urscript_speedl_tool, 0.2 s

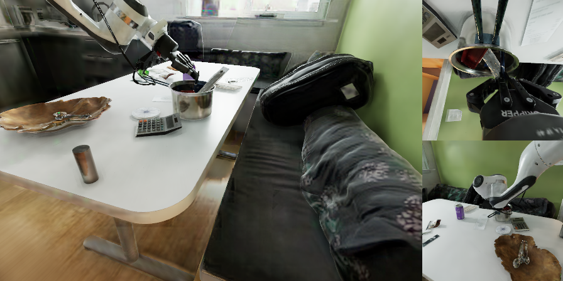R -54 186 789, 75 64 -17, 22 0 97, 9. Camera 319, 2 51 86, 100 -4 0

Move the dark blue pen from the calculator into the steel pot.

speedl(in_tool([0.001, -0.002, 0.002, 0.00, 0.00, 0.00]), a=5)
rq_move(255)
